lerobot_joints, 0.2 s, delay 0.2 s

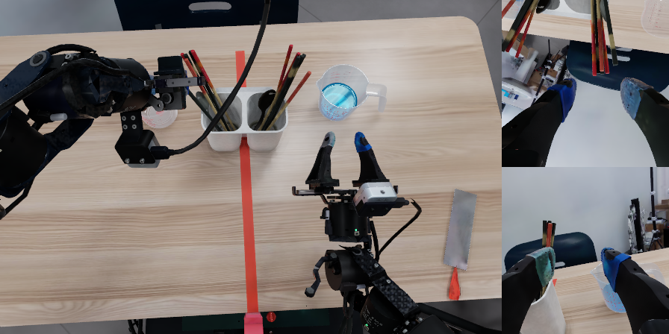R joints -1 25 -38 75 48 -19 52, 344 -149 200, 98 -3 21, 2 -98 -21, 39. L joints -77 -43 78 86 82 -33 -51, 406 102 266, 46 -30 -83, 13 95 -28, 39. Camera 140 7 754, 28 -2 -96, -5 -100 1
{"right_j1.pos": -1.0, "right_j2.pos": 25.3, "right_j3.pos": -37.7, "right_j4.pos": 75.0, "right_j5.pos": 48.1, "right_j6.pos": -19.2, "right_j7.pos": 51.9, "right_grip.pos": 43, "left_j1.pos": -77.2, "left_j2.pos": -42.8, "left_j3.pos": 77.7, "left_j4.pos": 86.4, "left_j5.pos": 81.8, "left_j6.pos": -33.0, "left_j7.pos": -50.8, "left_grip.pos": 43}

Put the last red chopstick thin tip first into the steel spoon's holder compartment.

{"done": true}
